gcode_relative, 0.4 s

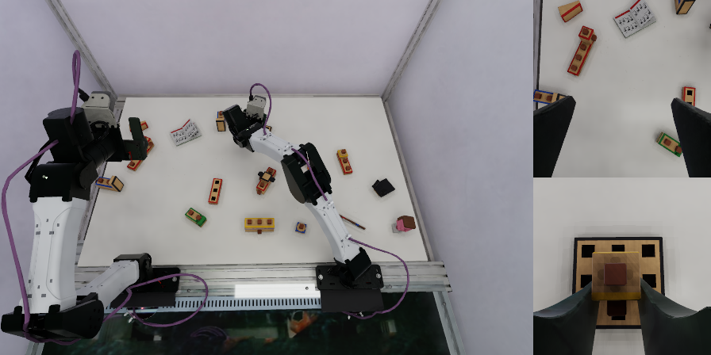R 547 -26 51, 82 -28 -50, -33 -95 -1, 31. L 289 299 322, 87 -4 -50, -5 -100 0, 87. Camera -154 -36 928, 48 -3 -88, -2 -100 2

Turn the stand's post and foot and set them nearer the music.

T1 G91 G1 X0.9 Y0.4 Z2.9 A0.1 B-0.4 C0.3 S53.1
